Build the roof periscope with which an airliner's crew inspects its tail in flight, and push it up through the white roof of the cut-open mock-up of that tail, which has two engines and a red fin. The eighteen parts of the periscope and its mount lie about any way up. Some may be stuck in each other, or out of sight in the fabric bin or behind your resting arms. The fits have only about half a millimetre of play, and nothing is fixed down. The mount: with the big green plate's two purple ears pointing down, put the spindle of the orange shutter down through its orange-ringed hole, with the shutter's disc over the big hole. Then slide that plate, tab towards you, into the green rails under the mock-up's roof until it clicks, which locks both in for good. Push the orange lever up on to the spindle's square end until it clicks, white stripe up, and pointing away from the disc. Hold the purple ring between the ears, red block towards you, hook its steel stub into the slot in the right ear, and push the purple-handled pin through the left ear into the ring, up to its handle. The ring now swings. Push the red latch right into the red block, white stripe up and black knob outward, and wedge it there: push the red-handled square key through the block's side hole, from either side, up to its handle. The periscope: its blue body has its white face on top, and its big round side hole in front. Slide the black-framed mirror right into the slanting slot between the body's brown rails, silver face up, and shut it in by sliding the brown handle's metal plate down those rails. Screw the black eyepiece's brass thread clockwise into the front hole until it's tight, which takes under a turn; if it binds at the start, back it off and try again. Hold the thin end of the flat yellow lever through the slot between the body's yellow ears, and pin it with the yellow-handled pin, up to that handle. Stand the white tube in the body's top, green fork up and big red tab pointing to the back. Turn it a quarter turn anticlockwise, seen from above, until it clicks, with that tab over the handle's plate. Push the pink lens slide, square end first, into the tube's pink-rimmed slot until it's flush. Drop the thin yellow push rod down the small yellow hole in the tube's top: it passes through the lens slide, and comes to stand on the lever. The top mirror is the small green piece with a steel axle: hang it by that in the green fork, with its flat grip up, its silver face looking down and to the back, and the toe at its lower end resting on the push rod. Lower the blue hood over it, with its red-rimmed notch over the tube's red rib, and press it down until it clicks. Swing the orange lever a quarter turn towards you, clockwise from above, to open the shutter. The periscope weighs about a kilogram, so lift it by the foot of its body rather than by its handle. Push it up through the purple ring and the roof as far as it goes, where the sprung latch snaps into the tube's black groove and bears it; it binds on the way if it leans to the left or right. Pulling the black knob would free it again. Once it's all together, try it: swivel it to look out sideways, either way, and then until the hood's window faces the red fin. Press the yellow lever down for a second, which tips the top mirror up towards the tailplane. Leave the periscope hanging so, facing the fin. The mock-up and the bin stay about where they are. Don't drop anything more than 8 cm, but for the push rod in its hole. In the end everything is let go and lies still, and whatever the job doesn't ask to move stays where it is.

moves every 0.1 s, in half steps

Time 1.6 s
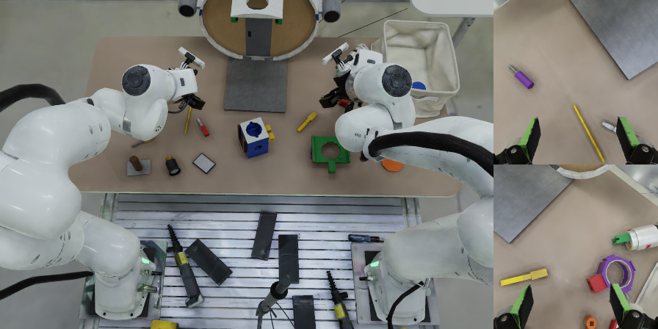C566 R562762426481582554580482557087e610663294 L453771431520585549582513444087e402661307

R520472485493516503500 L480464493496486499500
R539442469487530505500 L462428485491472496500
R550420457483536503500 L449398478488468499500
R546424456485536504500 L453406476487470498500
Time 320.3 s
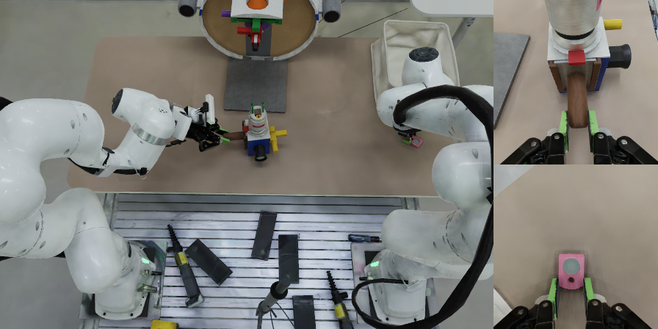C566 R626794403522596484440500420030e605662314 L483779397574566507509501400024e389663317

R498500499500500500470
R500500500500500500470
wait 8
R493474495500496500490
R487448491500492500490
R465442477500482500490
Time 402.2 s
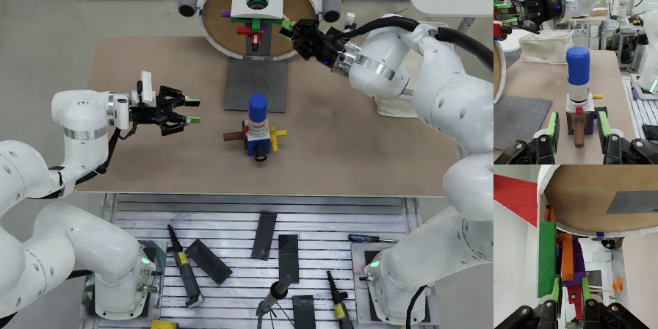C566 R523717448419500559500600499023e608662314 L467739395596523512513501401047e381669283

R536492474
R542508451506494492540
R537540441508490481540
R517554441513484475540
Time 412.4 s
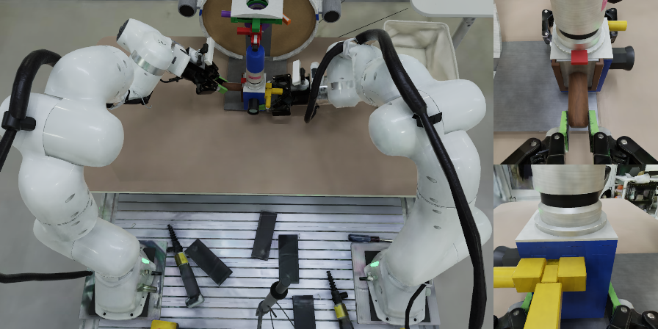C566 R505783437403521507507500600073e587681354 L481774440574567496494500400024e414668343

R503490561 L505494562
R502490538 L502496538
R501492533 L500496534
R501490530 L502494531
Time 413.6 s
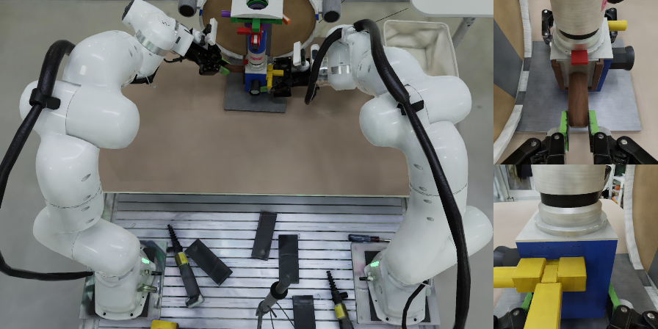C566 R507784453403521507507500600073e585689362 L483774456574567496494500400024e418675354

R500488517 L500494517
R501490513 L501496513
R500490507 L500496507
R498490503 L499496504
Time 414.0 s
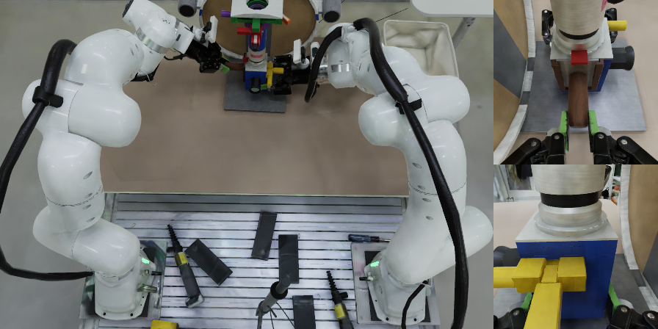C566 R507783455403521507507500600073e585690363 L483774458574567496494500400024e418676356

R499490502 L499496502
R499490502 L499496502
R499490502 L499496502
R499490502 L499496502
R499492502
R500494500
R500496500
R500496500
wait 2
R498492499 L500496500
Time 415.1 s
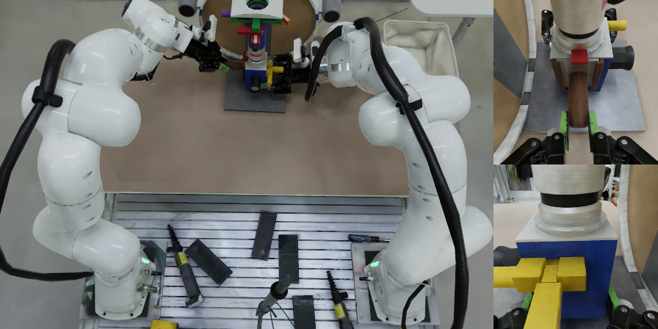C566 R507782456402521507507500600073e585689363 L483774459574567496494500400024e418676356

R498486499 L500490500
R498484499 L500486500
R498484499 L500486500
R498486499 L500488500
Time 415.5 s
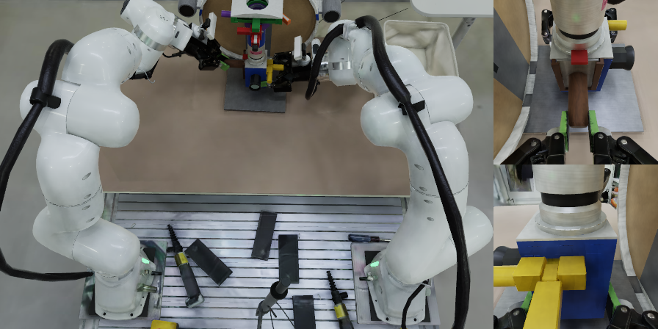C566 R507780456402521507507500600073e586688361 L483771459575566496494500400024e418676355

R498486499 L500488500
R497486498 L498486499
R497486498 L498486499
R498488499 L500488500
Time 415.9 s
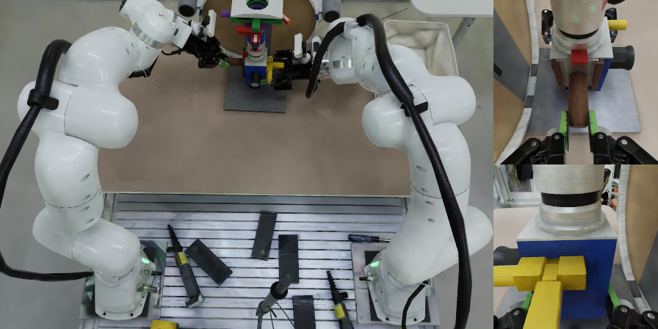C566 R507777456402521507507500600073e586687360 L483768459575566496494500400024e417675354

R500486497 L501488498
R498486499 L501486498
R497486498 L498486499
R497488498 L498488499
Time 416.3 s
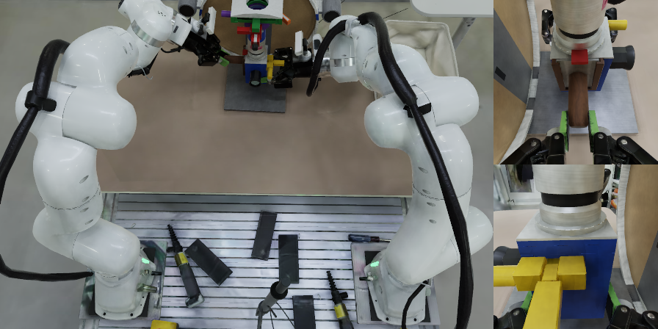C566 R507774455402521507507500600073e587685359 L483766458575566496494500400024e417674353

R497488498 L500488497
R498488499 L500488500
R498484499 L500486500
R497486498 L500486500
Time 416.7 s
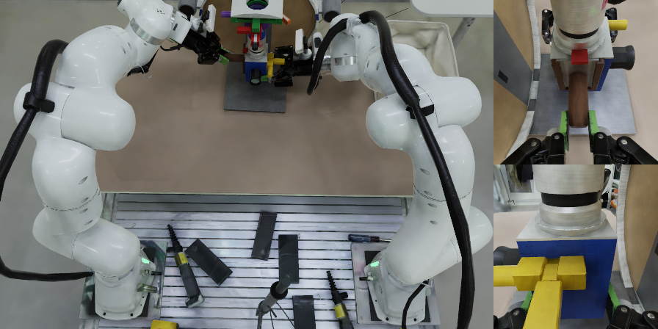C566 R507772455402521507507500600073e587684358 L483763458575566495494500400024e416674352

R497486498 L498486499
R496486499 L498486499
R497486500 L500486500
R497486500 L500486500
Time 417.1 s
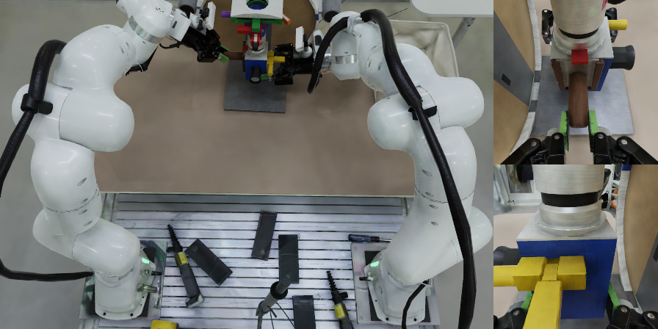C566 R507769455402521507507500600073e588683357 L483761458575566496494500400024e416673351

R497484500 L500486500
R497484498 L498486499
R497486498 L500486500
R496486499 L500486500
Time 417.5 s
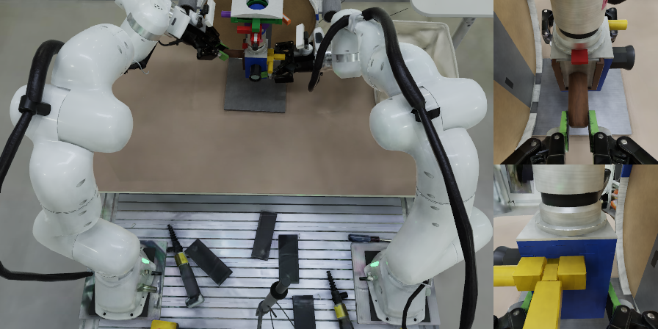C566 R507767455402521507507500600073e588682356 L483758458575566495494500400024e416673351

R497484500 L499486502
R497486500 L500486500
R497484500 L500484500
R496484499 L500486500
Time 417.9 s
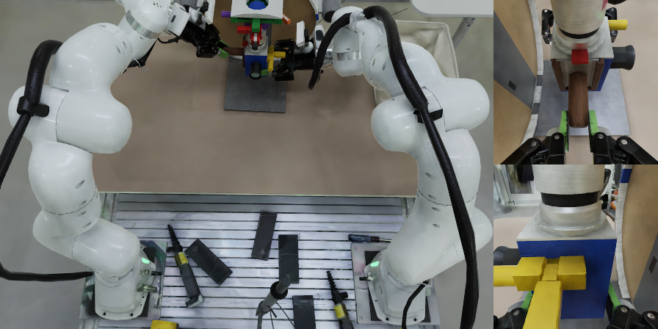C566 R507764455402521507507500600073e589681355 L483756458575566496494500400024e415672350

R496486499 L500486500
R496486499 L500486500
R496484499 L500486500
R497486500 L500486500
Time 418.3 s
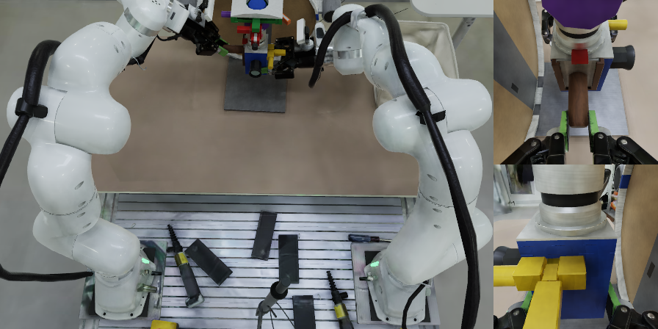C566 R507761455402521507507500600073e589680354 L483753458575566495494500400024e415672349

R497484500 L500484500
R496484499 L500486500
R496486499 L500486500
R496486499 L500486500
